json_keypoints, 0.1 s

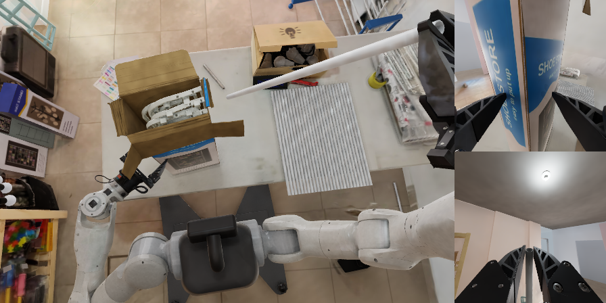R 211 -238 1113, 66 60 44, 67 -74 1, 13. L 333 176 362, 61 -77 -18, -78 -62 0, 80. Camera 84 -41 1325, 23 -3 -97, -15 -99 0
{"right": {"points": [131.5, -310.3, 1059.6, 200.1, -225.6, 1112.4, 222.2, -250.2, 1112.9]}, "left": {"points": [259.8, 268.1, 382.8, 294.6, 144.8, 361.5, 372.4, 206.9, 361.6]}}

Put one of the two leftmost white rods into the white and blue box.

{"right": {"points": [143.1, -256.2, 1072.7, 205.8, -169.5, 1128.0, 220.7, -182.8, 1128.3]}, "left": {"points": [259.7, 268.3, 382.8, 294.4, 144.9, 361.5, 372.3, 207.1, 361.6]}}
